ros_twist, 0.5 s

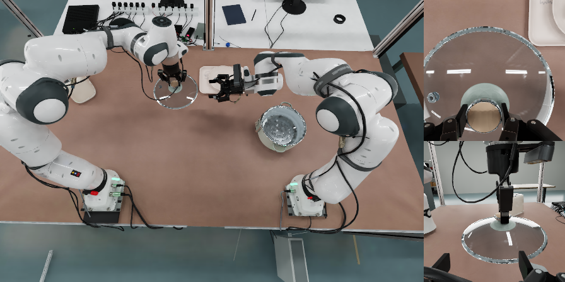R 449 -6 252, 0 98 -20, 100 0 -1, 88. L 486 172 237, 1 2 -100, 3 -100 -2, 48. Camera -170 -21 1092, 37 -1 -93, 2 -100 2

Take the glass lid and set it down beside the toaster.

right_twist: {linear: {x: 0.000, y: -0.028, z: 0.006}, angular: {x: 0.00, y: 0.00, z: 0.00}}
right_gripper: {position: 0.088}
left_twist: {linear: {x: 0.034, y: 0.137, z: -0.017}, angular: {x: 0.00, y: 0.00, z: -0.01}}
left_gripper: {position: 0.009}
